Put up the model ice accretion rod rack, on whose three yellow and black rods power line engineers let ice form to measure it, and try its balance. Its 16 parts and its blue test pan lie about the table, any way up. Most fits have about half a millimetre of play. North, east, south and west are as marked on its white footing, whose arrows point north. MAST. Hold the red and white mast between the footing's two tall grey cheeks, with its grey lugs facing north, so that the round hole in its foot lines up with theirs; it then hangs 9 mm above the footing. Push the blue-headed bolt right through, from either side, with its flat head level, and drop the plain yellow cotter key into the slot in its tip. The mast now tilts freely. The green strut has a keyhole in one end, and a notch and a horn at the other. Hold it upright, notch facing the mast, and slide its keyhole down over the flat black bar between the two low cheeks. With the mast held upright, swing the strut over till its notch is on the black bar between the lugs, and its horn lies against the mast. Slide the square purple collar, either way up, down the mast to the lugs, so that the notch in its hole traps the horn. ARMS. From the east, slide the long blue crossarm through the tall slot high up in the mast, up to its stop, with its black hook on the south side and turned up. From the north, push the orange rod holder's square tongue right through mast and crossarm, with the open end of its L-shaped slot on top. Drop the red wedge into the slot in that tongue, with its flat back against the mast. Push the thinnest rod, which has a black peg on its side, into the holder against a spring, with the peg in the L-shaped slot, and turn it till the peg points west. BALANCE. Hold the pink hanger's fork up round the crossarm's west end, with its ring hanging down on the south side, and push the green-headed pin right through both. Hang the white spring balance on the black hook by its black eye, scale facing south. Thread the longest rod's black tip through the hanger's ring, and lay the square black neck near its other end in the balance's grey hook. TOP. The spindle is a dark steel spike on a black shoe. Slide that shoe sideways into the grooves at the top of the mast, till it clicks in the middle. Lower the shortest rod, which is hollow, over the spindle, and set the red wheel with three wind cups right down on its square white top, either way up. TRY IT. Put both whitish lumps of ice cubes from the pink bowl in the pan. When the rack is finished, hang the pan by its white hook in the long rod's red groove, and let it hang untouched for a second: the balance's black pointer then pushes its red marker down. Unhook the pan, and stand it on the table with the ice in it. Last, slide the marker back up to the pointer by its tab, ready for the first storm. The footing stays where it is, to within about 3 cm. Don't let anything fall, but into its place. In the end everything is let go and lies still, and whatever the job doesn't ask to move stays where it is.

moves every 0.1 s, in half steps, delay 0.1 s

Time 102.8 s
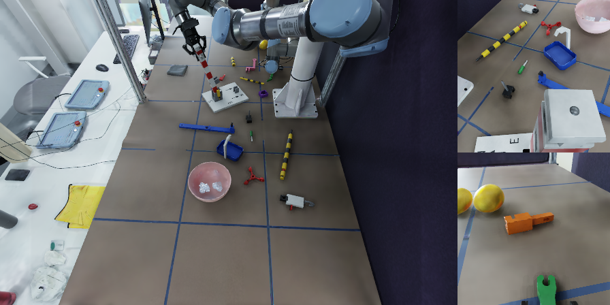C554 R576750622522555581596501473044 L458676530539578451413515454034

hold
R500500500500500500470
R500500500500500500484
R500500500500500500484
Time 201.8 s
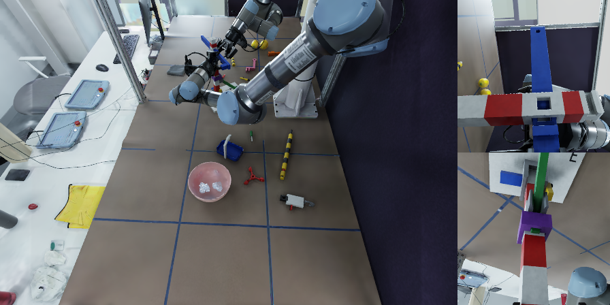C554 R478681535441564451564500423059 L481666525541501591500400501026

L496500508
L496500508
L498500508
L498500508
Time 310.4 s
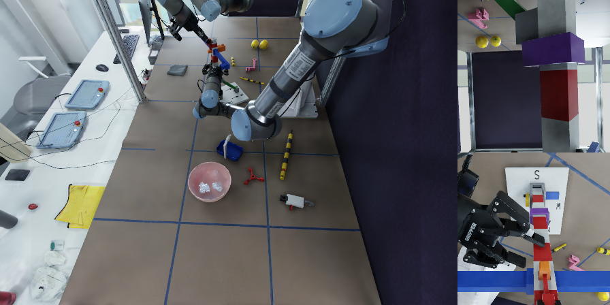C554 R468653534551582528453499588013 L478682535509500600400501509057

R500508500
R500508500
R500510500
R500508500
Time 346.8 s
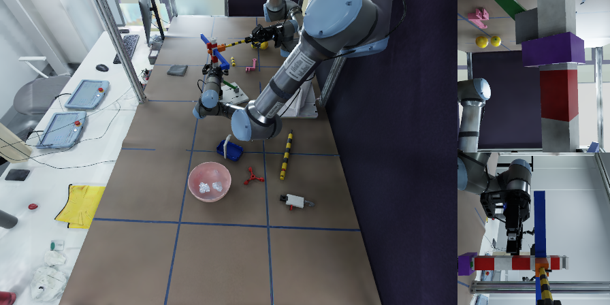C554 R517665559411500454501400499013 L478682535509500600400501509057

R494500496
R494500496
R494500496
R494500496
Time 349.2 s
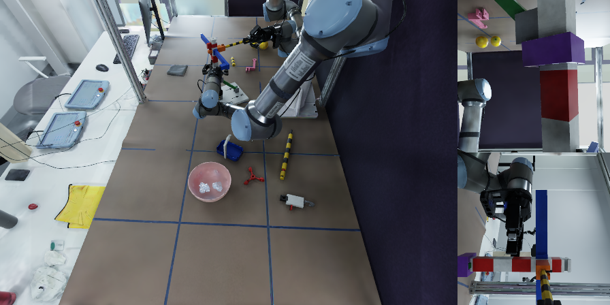C554 R515666558411500454501400498013 L478682535509500600400501509057

R492498496
R492498496
R492498496
R492498496
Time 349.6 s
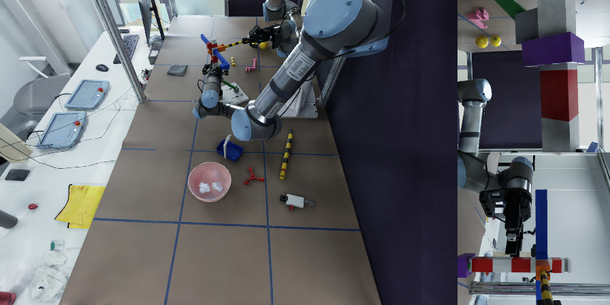C554 R514665557411500454501400498012 L478682535509500600400501509057

R492498496
R494498498
R494498498500500498490
R494498496
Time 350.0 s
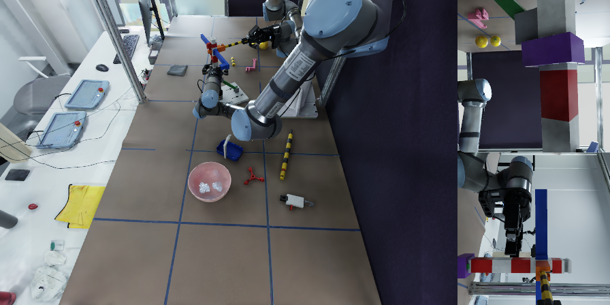C554 R513665557411500454501400498012 L478682535509500600400501509057

R492498496
R492496498
R494496498
R496496500 L504500502
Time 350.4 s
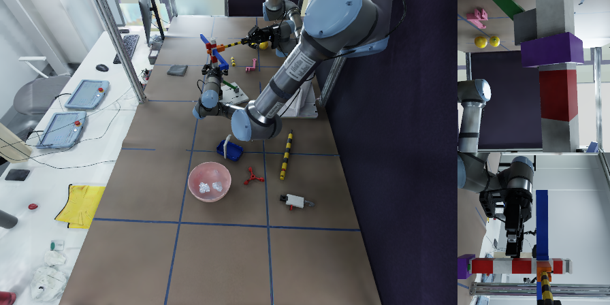C554 R512666556411501454500400498012 L478682535508500600400501508057

R496496500 L506500502
R496496500 L506500502
R498496502 L506500502
R498496502 L506500502
R498496502 L506500502
R498496502 L506500502
R498498502494500496490 L506500502
R498498500486500493490 L506500502
R498498500471500483490 L506500502
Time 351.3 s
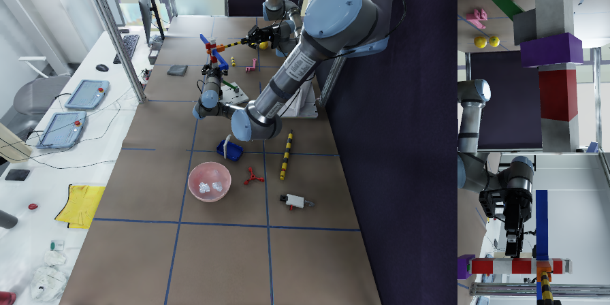C554 R512665556411501454499400499012 L478682535508500600400501508057

R498498500459500476490 L506500502
R498498500450498473490 L506500502
R498498500444498469490 L506500502
R498498500440498467490 L506500502
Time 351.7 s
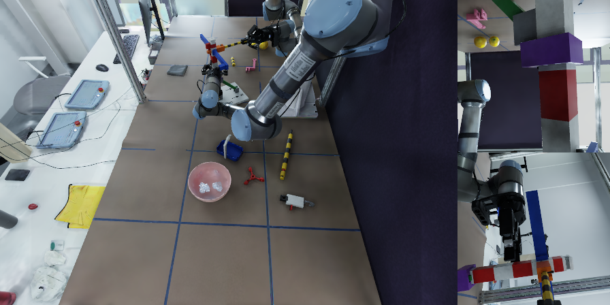C554 R512665556412502453491401513012 L478682535508500600400501508057

R498498500438500467490 L506500502
R498498500438500467490 L506500502
R498498502438500467490 L506500502
R498498502438500467490 L506500502
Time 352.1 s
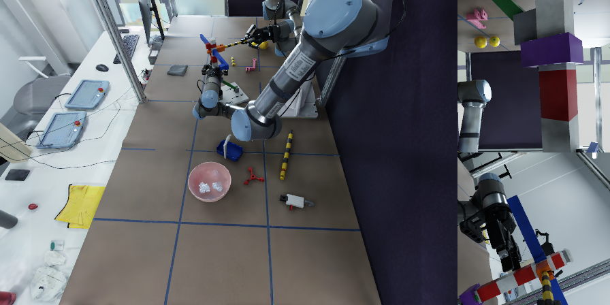C554 R512665556412502452478410537012 L478682535508500600400501508057

R498498502436500467490 L504500502
R500498502436500467490 L504500502
R500498502436500467490 L504500502
R500498500436500467490 L504500502
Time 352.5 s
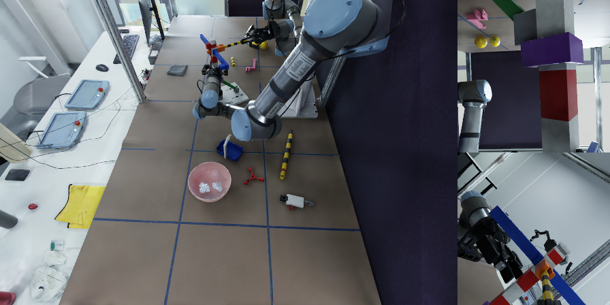C554 R512665556412502452466426559012 L478682535508500600400501508057

R500498500436500467490 L504500502
R498498500436500467490 L504500502
R498498500436500467490 L504500502
R498498500436502467490 L504500502
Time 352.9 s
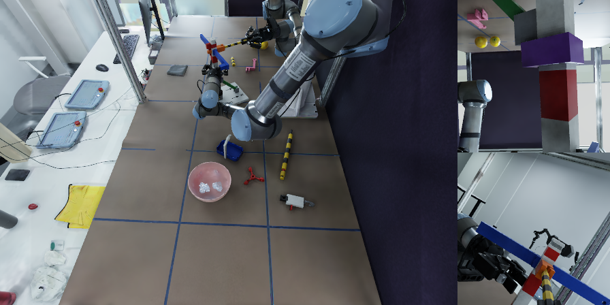C554 R512665556413501451458449575012 L478682535509500600400501509057

R498498500438502467490 L504500502
R498498500438502467490 L504500502
R500498502438502467490 L504500502
R500498502444500471490 L504500502
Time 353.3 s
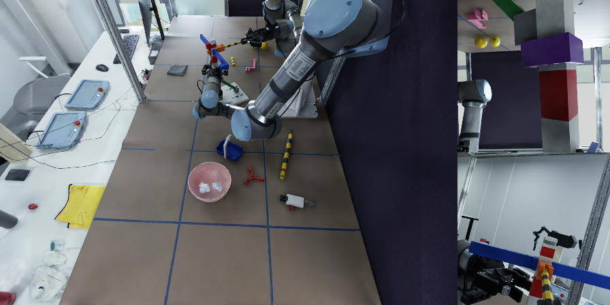C554 R512665556412500452453476585012 L478682535508500600400501508057

R500498500453500476490 L504500502
R500500500467500484490 L504500502
R500500500479500489490 L504500502
R500500500488500495490 L504500502
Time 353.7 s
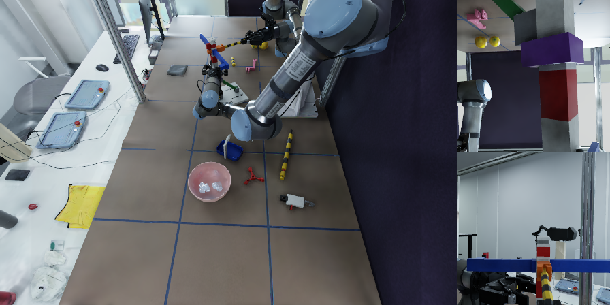C554 R512665556412500452452499588012 L478682535508500600400501508057

R500500500494500496490 L504500502
R502500502 L504500502
L504500502
R504500504 L504500502
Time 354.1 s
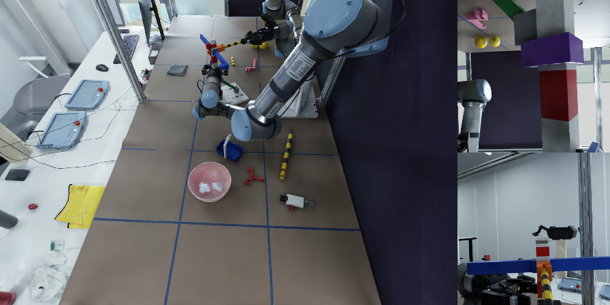C554 R512665556412500452452503588012 L478682535508500600400501508057

R506500504498500502490 L504500502
R506500504 L504500502
R506500504
R508502504
R508502504
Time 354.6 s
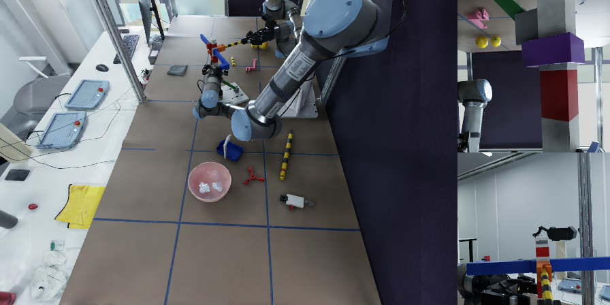C554 R513665556412499452452503588012 L478682535509500600400501509057

R506502504
R504500502
hold
hold
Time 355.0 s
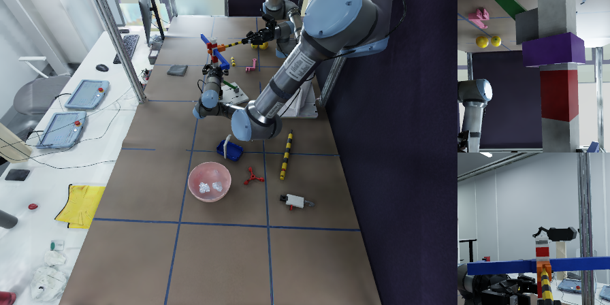C554 R513666557412499452452503588012 L478682535509500600400501509057

hold
L495500488
L493502476498500500500
L494504466496500500500
L494508456492500500500
L495508452490500501500
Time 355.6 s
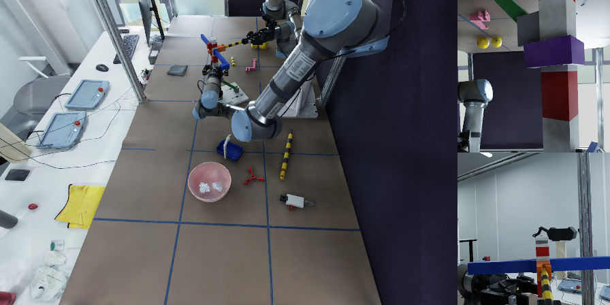C554 R513666557412499452452503588012 L478682534509501600400501509057

L499512450490498501500
L500510454490498501500
L506514456488498501500
L510518457484498501500
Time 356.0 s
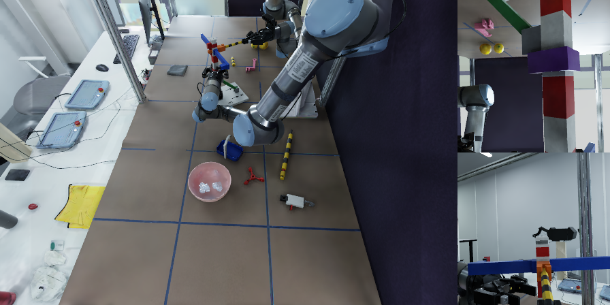C554 R513666557412499452452503588012 L479683528509505599400501509057

L514522459482498501500
L516524459480498501500
L518524459478500501500
L514520465480500501500
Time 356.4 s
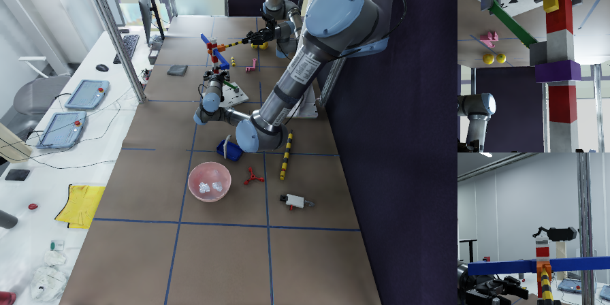C554 R513665557412499452452503588012 L481686524508512599400502508057

L516522467480500501500
L516522467480498501500
L518524467478498501500
L520526465478498501500
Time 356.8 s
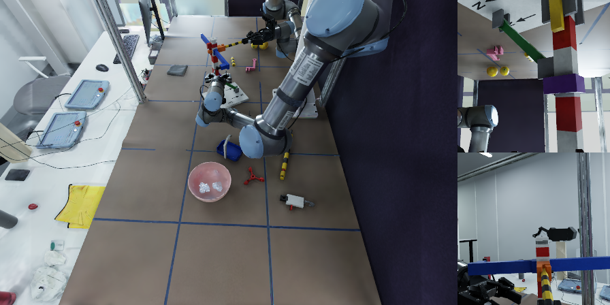C554 R513665557412499452452503588012 L483689520508520598400502508057

L522528465476498501500
L520524469480500501500
L520526469478500501500
L522526469478500501500
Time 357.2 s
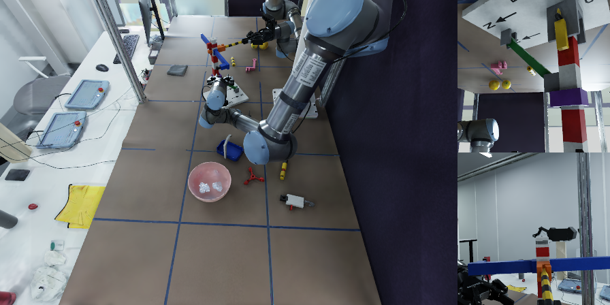C554 R513665557412499452452503588012 L486692516508529595400502507057

L522528467478498501500
L524528467476498501500
L526530467476498501500
L522526471480500501500
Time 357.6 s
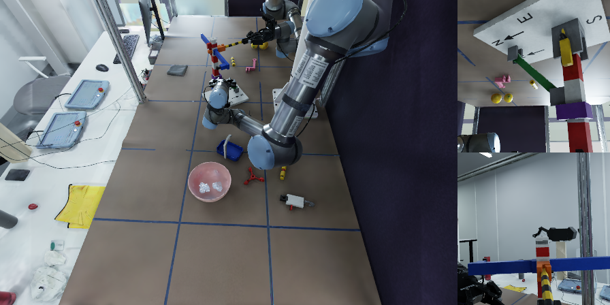C554 R513665557412499452452503588012 L488695513507538592400503507057

L522526469480500501500
L522526469480500501500
L524528467478500501500
L524528467476498501500
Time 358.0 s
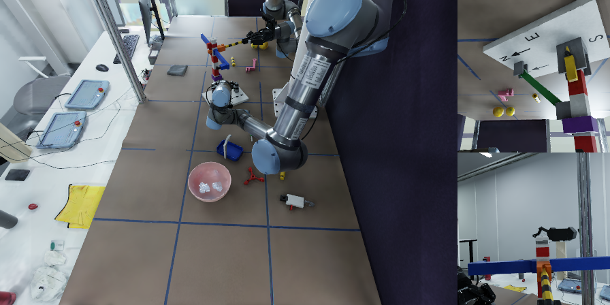C554 R513665557412499452452503588012 L491698509507546589400503506057

L526528465476498501500
L522526469478498501500
L522526469478500501500
L522526469478500501500
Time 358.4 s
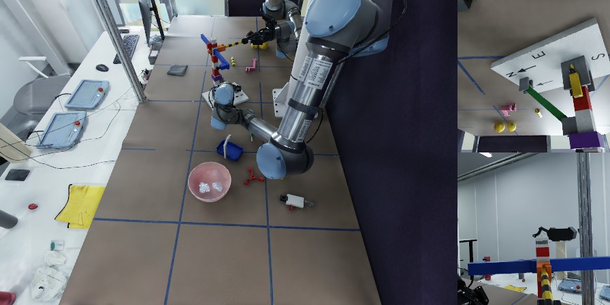C554 R513665557412499452452503588012 L494701505506554584400503505057

L524526469478500501500
L526528467478500501500
L526528467476498501500
L522526471480498501500
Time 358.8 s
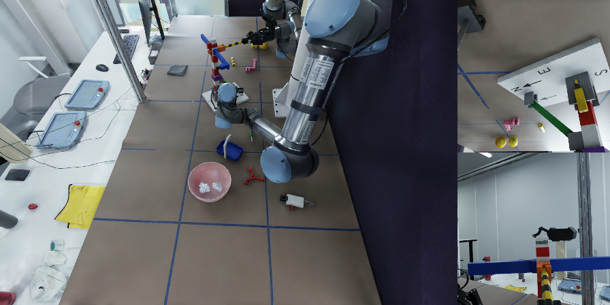C554 R513665557412499452452503588012 L497704501506561579400503505057

L520526469478498501500
L522526469478498501500
L522526467478500501500
L524528467476500501500
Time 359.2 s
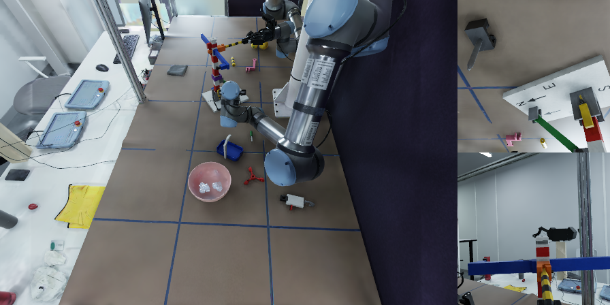C554 R513665557412499452452503588013 L500707498505568573400503504057

L524528465476500501500
L520524469480500501500
L522526469480498501500
L522526469480498501500
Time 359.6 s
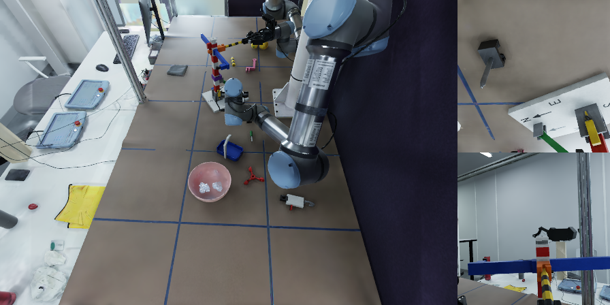C554 R513665557412499452452503588013 L503710494505575566400503504057

L522526467478498501500
L524528467476498501500
L524528465476500501500
L520524469478500501500
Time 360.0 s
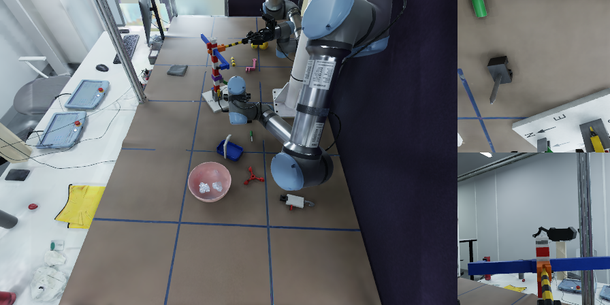C554 R513665557412499452452503588013 L505713490504580559400503503057

L522524469478500501500
L522526469478500501500
L522526467478498501500
L524528465478498501500
